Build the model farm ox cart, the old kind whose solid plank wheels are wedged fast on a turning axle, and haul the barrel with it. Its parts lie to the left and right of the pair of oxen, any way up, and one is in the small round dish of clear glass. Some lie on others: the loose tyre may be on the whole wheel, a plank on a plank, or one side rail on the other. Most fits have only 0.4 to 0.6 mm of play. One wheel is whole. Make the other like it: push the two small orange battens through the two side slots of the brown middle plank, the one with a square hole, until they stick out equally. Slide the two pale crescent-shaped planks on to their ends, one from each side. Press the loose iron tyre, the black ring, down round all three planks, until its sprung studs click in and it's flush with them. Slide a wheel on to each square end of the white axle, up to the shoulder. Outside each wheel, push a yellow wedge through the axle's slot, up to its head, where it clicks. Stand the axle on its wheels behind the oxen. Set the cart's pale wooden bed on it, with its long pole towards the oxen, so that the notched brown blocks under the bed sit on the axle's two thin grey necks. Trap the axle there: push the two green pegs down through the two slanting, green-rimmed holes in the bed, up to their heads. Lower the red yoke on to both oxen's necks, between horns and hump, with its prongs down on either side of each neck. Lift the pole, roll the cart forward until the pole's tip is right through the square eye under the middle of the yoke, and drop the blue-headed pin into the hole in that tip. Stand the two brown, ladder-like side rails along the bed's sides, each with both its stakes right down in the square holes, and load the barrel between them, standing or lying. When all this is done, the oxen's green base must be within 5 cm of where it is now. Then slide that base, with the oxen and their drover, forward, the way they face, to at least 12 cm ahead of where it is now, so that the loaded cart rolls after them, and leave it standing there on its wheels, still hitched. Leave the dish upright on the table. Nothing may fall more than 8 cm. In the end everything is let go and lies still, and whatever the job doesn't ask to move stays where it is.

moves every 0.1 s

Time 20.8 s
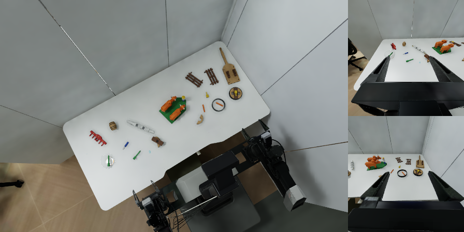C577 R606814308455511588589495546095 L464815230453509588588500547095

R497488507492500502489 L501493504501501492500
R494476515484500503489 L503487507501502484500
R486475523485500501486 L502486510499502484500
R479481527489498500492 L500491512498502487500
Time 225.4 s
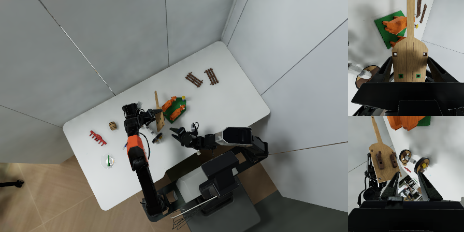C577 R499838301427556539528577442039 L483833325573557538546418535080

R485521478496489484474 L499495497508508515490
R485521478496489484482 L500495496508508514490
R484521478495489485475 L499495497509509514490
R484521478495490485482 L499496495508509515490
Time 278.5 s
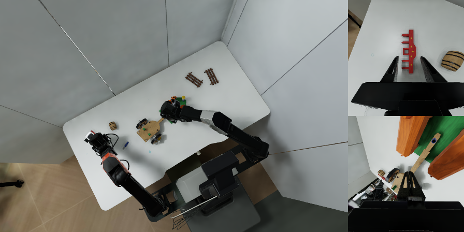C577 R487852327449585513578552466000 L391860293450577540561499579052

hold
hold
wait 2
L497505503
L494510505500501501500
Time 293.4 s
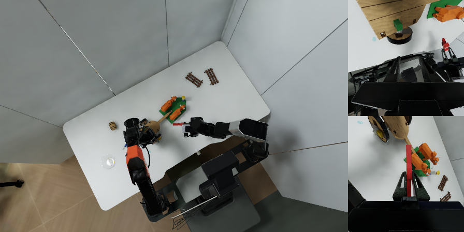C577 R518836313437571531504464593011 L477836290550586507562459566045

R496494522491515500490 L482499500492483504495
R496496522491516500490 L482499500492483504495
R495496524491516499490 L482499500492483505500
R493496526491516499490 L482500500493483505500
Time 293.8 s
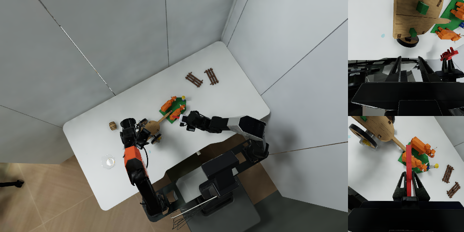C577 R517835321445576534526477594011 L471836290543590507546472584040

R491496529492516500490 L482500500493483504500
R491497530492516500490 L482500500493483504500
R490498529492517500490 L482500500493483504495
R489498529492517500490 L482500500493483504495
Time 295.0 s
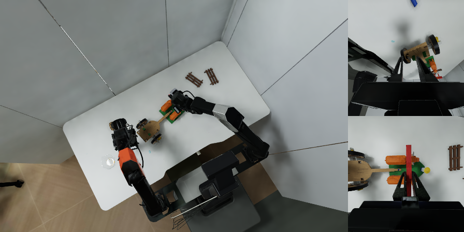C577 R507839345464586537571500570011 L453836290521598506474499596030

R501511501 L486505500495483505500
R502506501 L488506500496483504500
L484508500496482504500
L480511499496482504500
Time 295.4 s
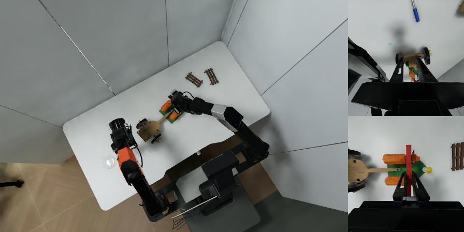C577 R508842345465586536571500570011 L447838290513599505450503586029

L476519499496482504500
L473526498496481505500
L477530497496483504500
L484530496496486503500
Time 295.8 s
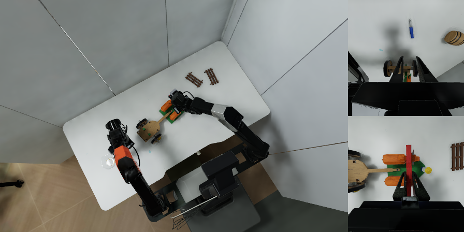C577 R508842346465586536572500570011 L438846290505600504430501571029

L489526497497488502500
L494516498498494501500
L495513498498495501500
L494512499499494502500
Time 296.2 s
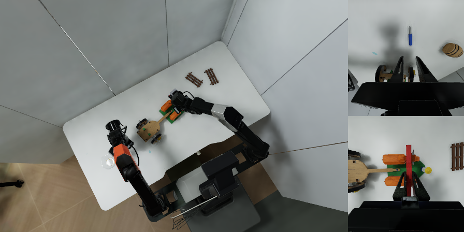C577 R508842346465586536572500570011 L436852290502600502423500563029

L494513499499494501500
L495512498499495501500
L495511498499496501500
L496509498498496501500
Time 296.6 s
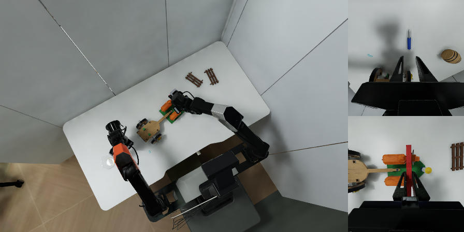C577 R508842346465586536572500570011 L434856290501600502419500559029

L495509499499496501500
L496509499499496501500
L497507498499497500500
L498504499
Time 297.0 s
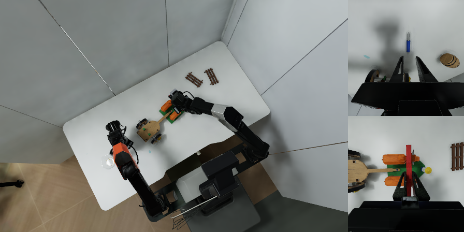C577 R508842346465586536572500570011 L433858289500600501417499555029

L498503499
L499502499
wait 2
R500502500
R499504500500499500490
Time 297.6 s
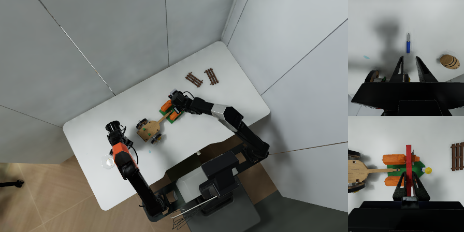C577 R508842346465586537572500570012 L433859289500600500416500555029

R500506500
R500506500
R500506499
R499505499
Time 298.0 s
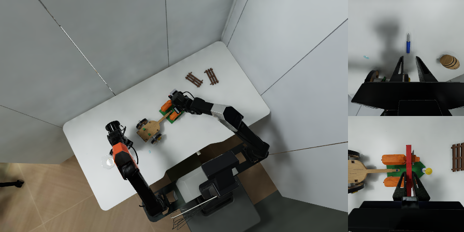C577 R508843346464586537571500570012 L433859289500600500416500555029

R500506499
R500508499
R500509499
R500510499
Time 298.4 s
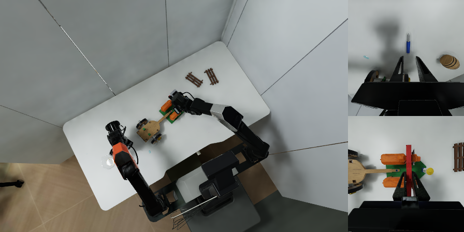C577 R508845346464586537571500570012 L433859289500600500416500555029

R500509500
R500509500
R500508500
R500508499
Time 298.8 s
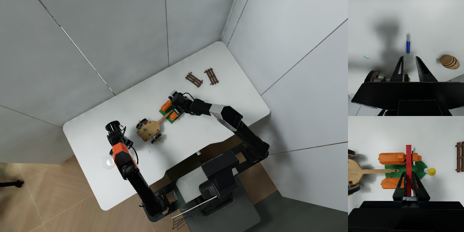C577 R508848346464586537571500570012 L433859289500600500416500555029

R500505499
R500503500
hold
hold
L501507500
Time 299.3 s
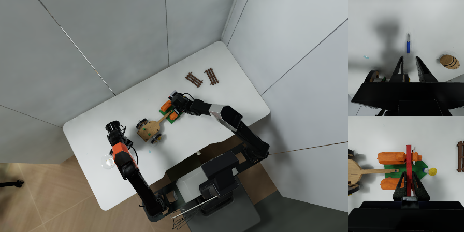C577 R508849346464586537571500570011 L432859289500600501416499555029

L502513499
L503515497
L504513497
L503510499500501501500
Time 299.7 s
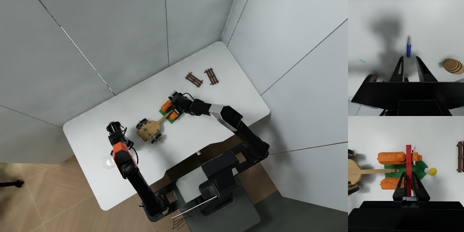C577 R508849346464586537571500570011 L433864289499600501416499554029

L502506499
L503505499
L502506500
L502508500
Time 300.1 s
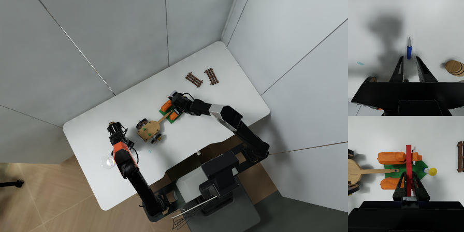C577 R508849346464586537571500570012 L433866289499600502416498555029

L502508499
L502505499499500499471
L501502499499500499471
L501501500499501500486
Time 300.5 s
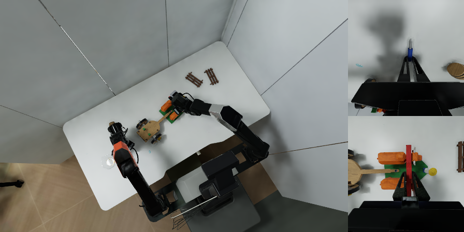C577 R508849346464586537571500570012 L433867289499600501416499554009

L502501499499501500492
L502501499499500500492
L502501499499500500492
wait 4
R500500499499500500514 L501486500
R500500500500500500509 L501473501
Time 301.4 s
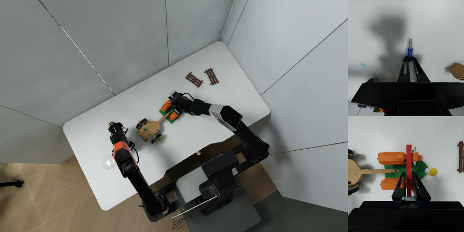C577 R507850346464586536571500570017 L434866287501600497416502555009

R503487495500500501506 L510457506502507500492
R505470490 L519446509503514501492
R513468489501501502500 L526451510504515502492
R516472490502502503500 L527460511504513502492
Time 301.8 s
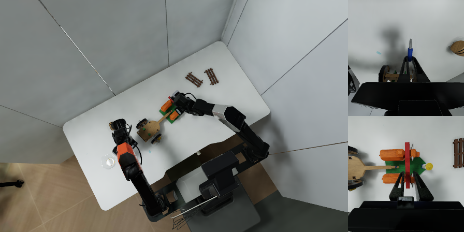C577 R510844344464586536572501570021 L441853289501600497424502565009

R520479489502502502500 L527466508503513501492
R512485492 L518476507503508501492
R519495493502503503500 L515484506502508501492
R528502494503506505500 L516488505502511500492
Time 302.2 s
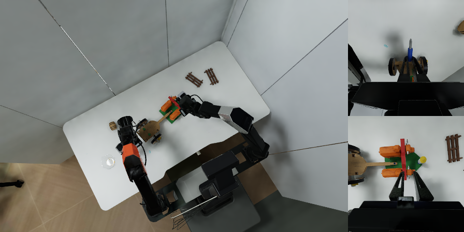C577 R516840342462584540574502567021 L449845291500600498434502575009

R538508492502507503500 L518489505502512500492
R527504494502504502500 L513490504502508501492
R527503495502504503500 L513491504502508501492
R531504494503506505500 L515492504501511500492
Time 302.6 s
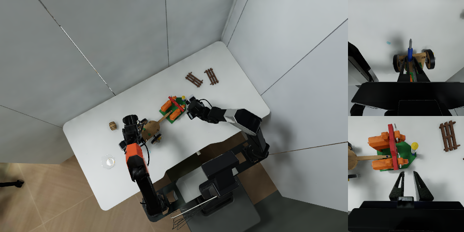C577 R527843339462581544578503562021 L455843292500600498445502583009

R539507492503507504500 L518492504501513500492
R526504494502505503500 L512493504502508500492
R526504494502505503500 L513495503501508500492
R530503494503506505500 L516495504501511500492
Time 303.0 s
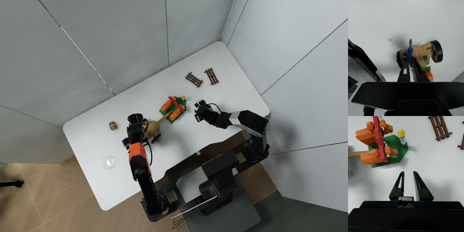C577 R540847336462578550583506555021 L461842293501600497459503591009

R538507492503507504500 L520495505502513500492
R526504494502505503500 L515496504502509500492
R526505494501505503505 L515497503501508501491
R530505494503507505505 L518496505501511501491
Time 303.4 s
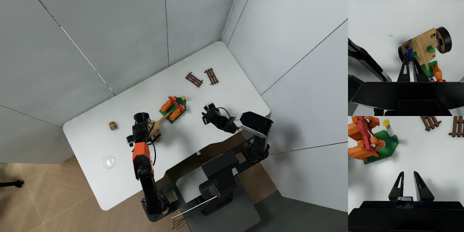C577 R551850334462574555587509548023 L468841294500600498472502596009

R538508492503508504500 L522497505501513500491
R526506493501505502500 L515497504502509500491
R512501497 L520498504501511500491
R501496501 L528498506501516500491
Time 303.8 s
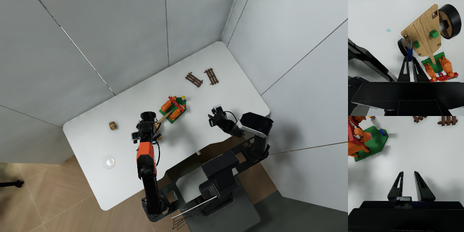C577 R560853332464573558589510544025 L475841295500600499487501599009

R500496502 L535498508501520500491
R500496501 L537499508501521500491
R499496501 L537499507501520500491
R500497500 L537500507500520500491
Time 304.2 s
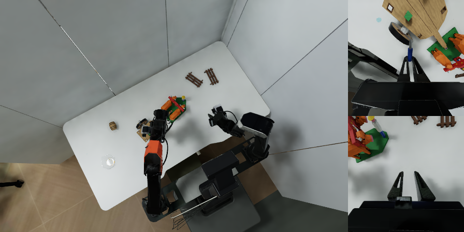C577 R559852332463572559590510543025 L489840298500600499516501599009

R500499500 L536501507500520500491
L536503508501520500491
L533506506501520500491
L532508506500520500491
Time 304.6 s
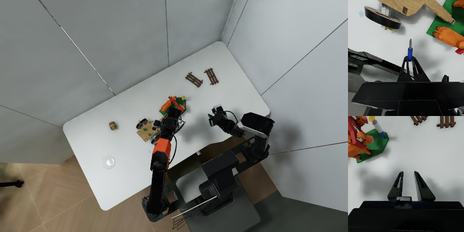C577 R559852332463572559590510543025 L502841300500600500543500590009

L532513506500516500491
L533519507501513500491
L529519506500512500491
L524524505500510500491
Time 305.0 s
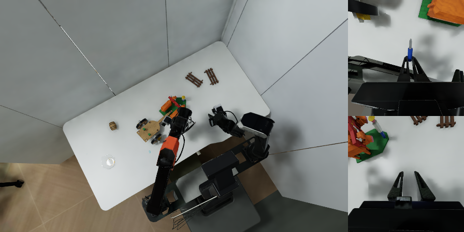C577 R560852332463572559590510543025 L513847303500600500558500581010

L522530504500510500491
L519531502500509501491
L514524501499506501491
L510520501500505500491
